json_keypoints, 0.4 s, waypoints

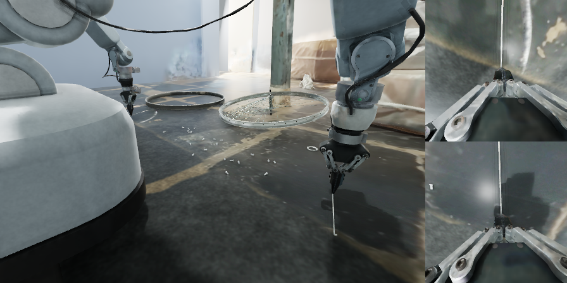R 371 -468 40, 1 2 -100, 41 -91 -1, 1. L 284 560 41, 0 1 -100, 41 -91 -1, 1. Camera -118 -621 338, 59 72 -37, 77 -64 -1
{"right": {"points": [369.0, -469.6, 160.1, 366.2, -458.2, 40.2, 374.9, -477.4, 40.0]}, "left": {"points": [283.8, 559.0, 161.4, 288.1, 550.7, 41.3, 279.4, 570.0, 41.5]}}

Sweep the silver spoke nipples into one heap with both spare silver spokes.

{"right": {"points": [368.9, -430.8, 161.7, 366.6, -420.7, 41.8, 372.2, -439.8, 41.7]}, "left": {"points": [305.2, 492.7, 162.0, 308.5, 483.5, 42.0, 302.6, 502.7, 42.0]}}
